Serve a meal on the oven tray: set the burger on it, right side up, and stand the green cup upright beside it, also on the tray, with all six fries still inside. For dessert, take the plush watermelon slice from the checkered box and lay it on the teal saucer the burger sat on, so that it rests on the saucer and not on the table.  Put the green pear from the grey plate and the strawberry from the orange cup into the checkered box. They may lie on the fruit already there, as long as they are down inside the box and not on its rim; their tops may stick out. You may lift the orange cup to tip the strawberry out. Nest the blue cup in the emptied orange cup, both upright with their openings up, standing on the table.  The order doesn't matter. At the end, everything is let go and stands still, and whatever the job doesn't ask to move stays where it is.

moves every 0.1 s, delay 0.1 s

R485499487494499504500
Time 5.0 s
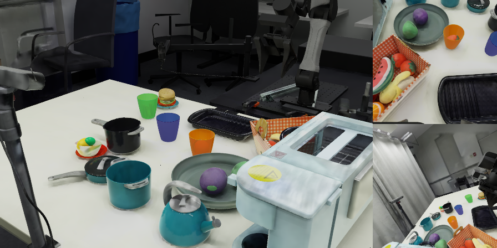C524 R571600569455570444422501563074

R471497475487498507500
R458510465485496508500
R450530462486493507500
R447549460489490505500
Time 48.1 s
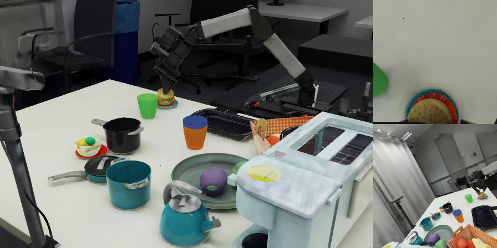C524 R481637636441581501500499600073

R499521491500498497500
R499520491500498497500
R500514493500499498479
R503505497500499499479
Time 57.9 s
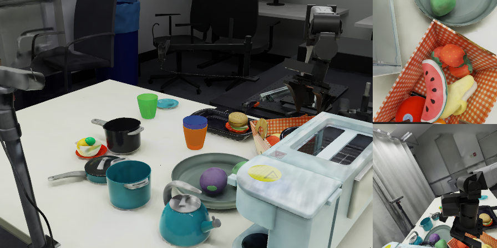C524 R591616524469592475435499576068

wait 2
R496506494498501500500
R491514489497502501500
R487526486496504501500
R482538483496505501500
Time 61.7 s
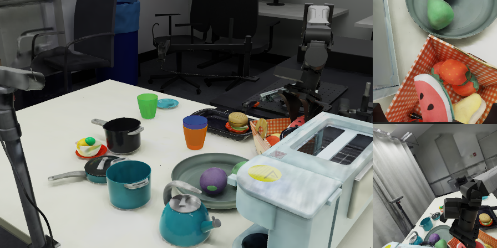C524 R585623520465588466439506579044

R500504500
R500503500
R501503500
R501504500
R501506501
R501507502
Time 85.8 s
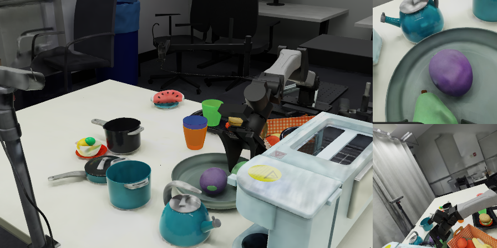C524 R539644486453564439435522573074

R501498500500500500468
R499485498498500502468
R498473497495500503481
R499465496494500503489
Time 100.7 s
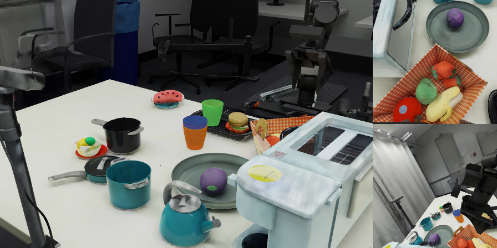C524 R589601533461576448422503563070

R501502499
R501502499
R501502499
R501502499
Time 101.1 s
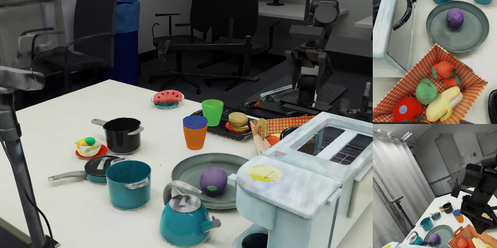C524 R589601533461576448422503563070

R501502499
R501502499
R501502499
R500502499
done
